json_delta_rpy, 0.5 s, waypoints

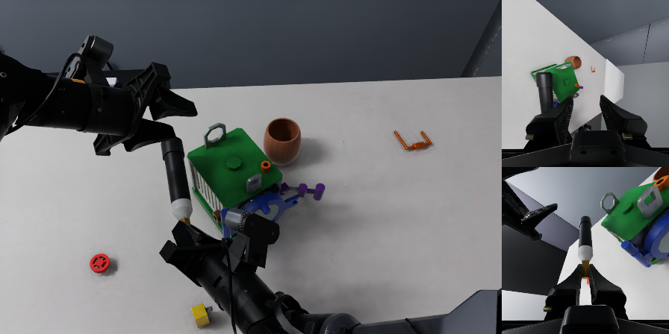R 286 89 162, 80 54 -26, 13 -58 -80, 12. L 397 93 279, 34 -72 -60, 4 -62 78, 47. Camera -8 16 719, 59 -4 -81, -6 -100 0

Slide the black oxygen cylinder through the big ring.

{"right": {"position": {"x": 8.8, "y": -62.4, "z": 47.2}, "rotation": {"roll": 14.3, "pitch": 3.0, "yaw": -6.3}, "grip": 0.00}, "left": {"position": {"x": 0.1, "y": -2.0, "z": 0.7}, "rotation": {"roll": -1.0, "pitch": -0.2, "yaw": 0.0}, "grip": 0.48}}
